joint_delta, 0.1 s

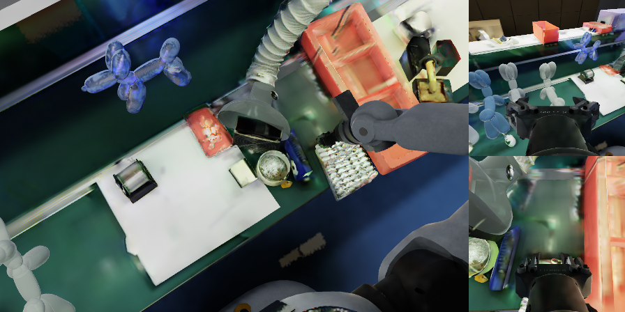R joints -128 -10 51 111 112 -25 28, 376 -426 18, 32 -2 -95, -4 -100 1, 48. L joints 143 -52 -113 -121 -53 35 51, 303 463 297, 75 -30 -59, -38 -93 0, 102. Camera 108 46 1233, 28 -18 -94, -55 -84 0

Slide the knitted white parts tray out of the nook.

R505495502501512495497499
